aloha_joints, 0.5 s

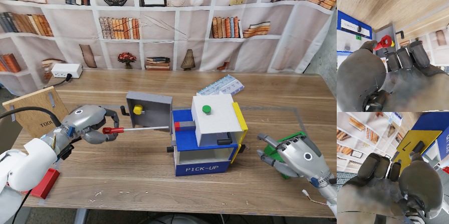R joints -100 -66 9 -115 -53 6 -44, 442 -217 211, 72 39 -57, -55 -16 -82, 32, tips -56 -136 238, -53 -176 237, -21 -135 138, -1 -137 134, 13 -143 127. L joints 84 61 -16 -124 17 -4 -12, 488 231 220, 19 -42 -89, 98 10 16, 14, tips -60 153 215, -60 177 215, -33 154 123, -15 157 118, 1 164 112. Camera 107 65 789, 63 0 -78, 0 -100 0
[1.465, 1.065, -0.273, -2.158, 0.291, -0.063, -0.215, 0.14, -0.060, 0.153, 0.215, -0.060, 0.177, 0.215, -0.033, 0.154, 0.123, -0.015, 0.157, 0.118, 0.001, 0.164, 0.112, -1.737, -1.159, 0.156, -2.003, -0.919, 0.113, -0.768, 0.34, -0.056, -0.136, 0.238, -0.053, -0.176, 0.237, -0.021, -0.135, 0.138, -0.001, -0.137, 0.134, 0.013, -0.143, 0.127]

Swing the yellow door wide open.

[1.465, 1.065, -0.273, -2.157, 0.291, -0.063, -0.215, 0.00, -0.060, 0.153, 0.215, -0.060, 0.177, 0.215, -0.033, 0.154, 0.123, -0.015, 0.157, 0.118, 0.001, 0.164, 0.112, -1.733, -1.129, 0.151, -1.969, -0.947, 0.175, -0.784, 0.36, -0.056, -0.136, 0.238, -0.053, -0.176, 0.237, -0.021, -0.135, 0.138, -0.001, -0.137, 0.134, 0.013, -0.143, 0.127]
